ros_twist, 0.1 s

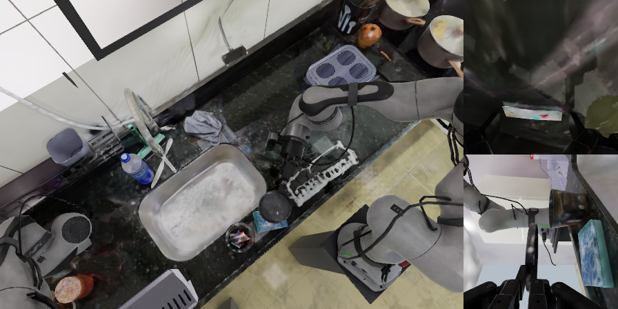R 299 -196 125, -56 82 -3, 2 -3 -100, 10. L 687 490 9, 44 44 -78, -71 71 0, 83. Camera 254 44 1027, 25 -19 -95, -61 -80 0

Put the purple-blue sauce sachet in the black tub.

right_twist: {linear: {x: 0.000, y: 0.000, z: 0.000}, angular: {x: 0.00, y: 0.00, z: 0.00}}
right_gripper: {position: 0.000}
left_twist: {linear: {x: 0.000, y: 0.000, z: 0.000}, angular: {x: 0.00, y: 0.00, z: 0.00}}
left_gripper: {position: 0.083}
